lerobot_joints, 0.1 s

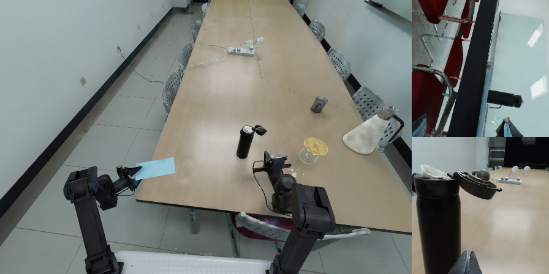R joints -8 110 36 81 -19 2, 471 -312 156, 97 20 10, 20 -98 0, 0. L joints 23 141 51 79 66 -84, 440 323 -10, 73 -68 -9, 14 1 99, 63. Camera -61 -41 860, 66 2 -75, 4 -100 1
{"right_j1.pos": -7.8, "right_j2.pos": 109.5, "right_j3.pos": 35.7, "right_j4.pos": 81.5, "right_j5.pos": -19.3, "right_j6.pos": 1.6, "right_grip.pos": 0, "left_j1.pos": 22.8, "left_j2.pos": 141.0, "left_j3.pos": 50.8, "left_j4.pos": 79.0, "left_j5.pos": 66.3, "left_j6.pos": -84.3, "left_grip.pos": 72}

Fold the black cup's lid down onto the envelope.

{"right_j1.pos": -7.8, "right_j2.pos": 109.5, "right_j3.pos": 35.7, "right_j4.pos": 81.5, "right_j5.pos": -19.3, "right_j6.pos": 1.6, "right_grip.pos": 0, "left_j1.pos": 22.5, "left_j2.pos": 140.5, "left_j3.pos": 51.7, "left_j4.pos": 84.0, "left_j5.pos": 66.4, "left_j6.pos": -84.8, "left_grip.pos": 73}
